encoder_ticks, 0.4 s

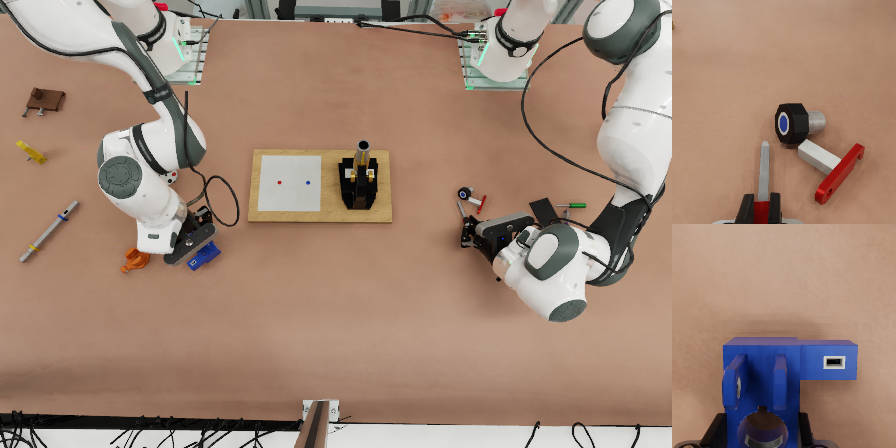R joints 18 32 0 -112 -2 144 -22, 585 -328 53, 1 0 -100, 67 -74 1, 46. L joints 14 66 -31 -70 7 85 148, 519 381 25, -74 -21 -64, -28 96 1, 13. Camera 840 27 936, -32 0 -95, -1 100 0
2257,2408,2053,771,2026,3691,1795,46,2210,2794,1690,1253,2128,3018,3729,13

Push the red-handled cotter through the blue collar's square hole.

2294,2330,2053,764,2026,3613,1870,6,2224,2804,1666,1254,2146,3020,3722,0
